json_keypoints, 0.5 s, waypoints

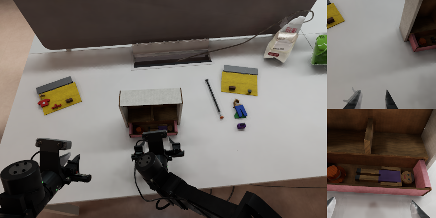R 447 7 48, 89 0 -45, 0 -100 1, 80. L 363 247 171, 77 -17 -62, -21 -98 0, 25. Camera 164 0 748, 51 -3 -86, -6 -100 0
{"right": {"points": [339.6, 7.6, 102.2, 446.6, 57.5, 47.8, 446.8, -42.7, 48.5]}, "left": {"points": [270.3, 266.5, 244.7, 357.9, 224.6, 170.7, 367.4, 268.6, 170.7]}}

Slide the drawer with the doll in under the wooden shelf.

{"right": {"points": [332.6, 19.6, 99.8, 441.5, 69.8, 49.2, 441.5, -30.6, 49.2]}, "left": {"points": [270.4, 266.6, 244.7, 357.9, 224.4, 170.6, 367.4, 269.0, 170.5]}}
